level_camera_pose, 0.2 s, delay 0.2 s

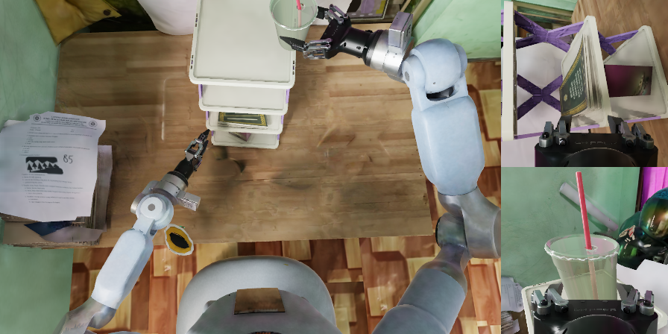R 87 683 476, -84 26 48, 50 0 87, 78. L -135 1086 356, 40 38 83, -17 92 -35, 54. Camera 1324, 0 97 23, 100 0 0
R522671369416526548550500587078 L466772339540538583483592465054

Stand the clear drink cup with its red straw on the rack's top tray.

R503674378416526548550500587068
